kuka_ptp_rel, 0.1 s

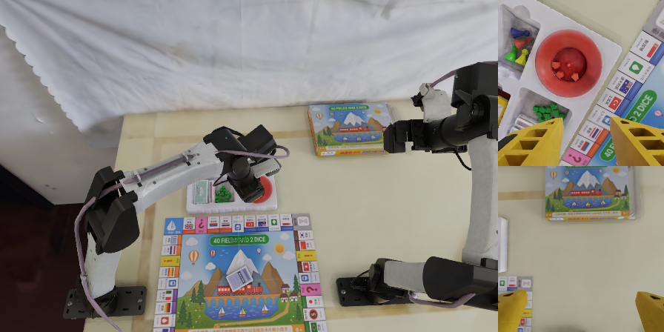R joints -13 76 97 -84 -6 -11, 268 -395 320, 47 0 -88, 0 -100 -1, 94. L joints -56 120 107 -64 0 5, 263 -26 129, 14 -18 -97, -86 -50 -3, 38. Camera -116 -10 874, 51 -2 -86, -4 -100 0

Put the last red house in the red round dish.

L: PTP_REL {A1 -0.01, A2 0.08, A3 0.04, A4 0.02, A5 -0.03, A6 0.00}
L: GRIP(39.3)
